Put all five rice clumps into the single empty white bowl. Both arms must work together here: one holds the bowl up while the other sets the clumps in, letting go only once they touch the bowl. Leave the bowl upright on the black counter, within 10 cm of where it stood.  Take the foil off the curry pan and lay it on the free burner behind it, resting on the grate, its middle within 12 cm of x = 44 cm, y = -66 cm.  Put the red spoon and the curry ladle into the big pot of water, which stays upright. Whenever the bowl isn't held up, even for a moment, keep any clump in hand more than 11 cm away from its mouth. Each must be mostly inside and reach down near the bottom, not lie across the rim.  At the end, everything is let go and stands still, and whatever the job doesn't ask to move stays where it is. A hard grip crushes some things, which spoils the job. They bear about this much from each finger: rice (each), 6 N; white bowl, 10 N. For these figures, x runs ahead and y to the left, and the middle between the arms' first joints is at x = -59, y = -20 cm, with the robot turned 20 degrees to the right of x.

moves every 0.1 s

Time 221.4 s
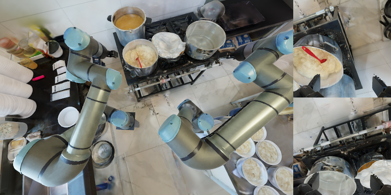C574 R621641351504587549400501505088 L437644359501588547400499504087

R500500500500500500460 L500500500500500500460
R500500500500500500460 L500501500500500500460
R500500500500500500460 L500500500500500500460
R500500500500500500468 L500500500500500500460
R500500500500500500484 L500500500500500500473
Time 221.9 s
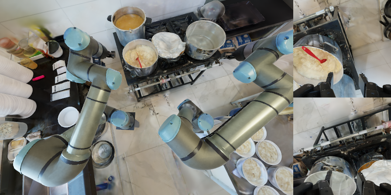C574 R621641351504587549400501505042 L437645359501588547400499504040

R500500500500500500491 L500500500500500500480
L500500500500500500493
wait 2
R501500501
R502501504500499499500
R505502508500498498500
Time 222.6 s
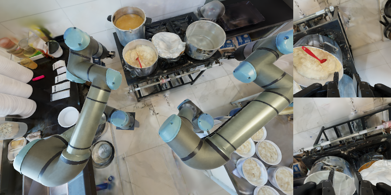C574 R621641352504587549400501505038 L437645359501588547400499504027

R508503513501496496500
R511505517501495495500
R513506522501494494500
R514508526501493493500
R515509530502492492500
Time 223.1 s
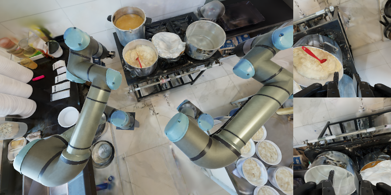C574 R626643361507586551401511496038 L437645359501588547400499504027

R515511534502491491500
R514513538502491490500
R512516542502490489500
R510518545503489488500
R508519547504488488500
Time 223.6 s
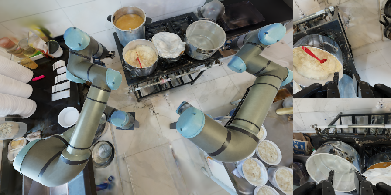C574 R632649379513582556406528482038 L437645359501588547400499504027

R504521549504488487500
R500523550504488487500
R495526551504488486500
R491528551505488486500
R486530550505487486500
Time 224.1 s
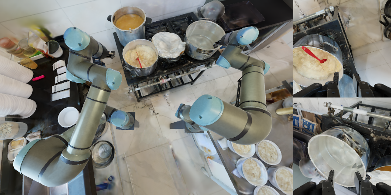C574 R631660402518574565418548468038 L437645359501588547400499504027

R482531548506487486500
R477533546506487486500
R471534543507488486500
R466535539507489486500
R462535533507489486500
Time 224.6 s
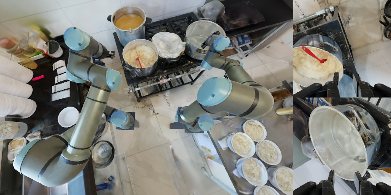C574 R619674422520562576438568461038 L437645359501588547400499504027

R459536528507489486500
R456536523508489486500
R454536518508490487500
R453535512508490487500
R452534506508490488500
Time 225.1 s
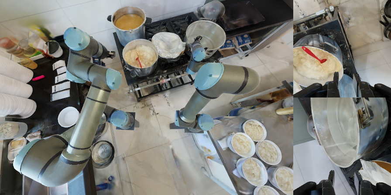C574 R599689431518547586461584462038 L437645359501588547400499504027

R452533501509491489500
R452532495509492490500
R453530490509493490500
R455529486508493490500
R457527483508493491500
